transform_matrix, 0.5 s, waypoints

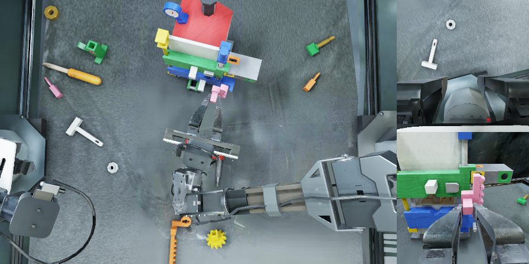R 113 -27 135, 97 -25 0, -25 -97 3, 11. L -41 296 225, 0 -2 -100, -96 29 -1, 37. Camera 2 -2 719, 8 1 -100, -1 -100 -1
right matrix: 0.011 -0.253 0.968 0.113 0.025 -0.967 -0.253 -0.027 1.000 0.027 -0.004 0.135; gripper: 0.011
left matrix: -0.289 -0.957 0.001 -0.041 -0.957 0.289 -0.020 0.296 0.019 -0.006 -1.000 0.225; gripper: 0.037

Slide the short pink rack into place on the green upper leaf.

right matrix: -0.006 -0.263 0.965 0.115 0.011 -0.965 -0.263 -0.029 1.000 0.010 0.009 0.140; gripper: 0.000
left matrix: -0.280 -0.960 -0.003 -0.043 -0.960 0.280 -0.005 0.294 0.006 0.001 -1.000 0.221; gripper: 0.038
